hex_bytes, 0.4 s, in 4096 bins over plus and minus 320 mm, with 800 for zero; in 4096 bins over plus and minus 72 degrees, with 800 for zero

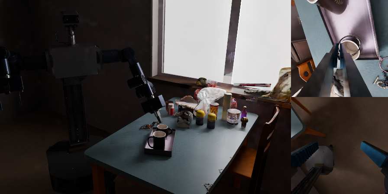R -760 544 1341, 14 96 -24, -91 3 -41, 92. L 98 728 1533, 40 87 -30, -71 50 50, 4. Base. Camera 862, 0 34 94, 100 0 0

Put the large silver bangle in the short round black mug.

80080080080080080001374179683F8437D57E2FFF800800809
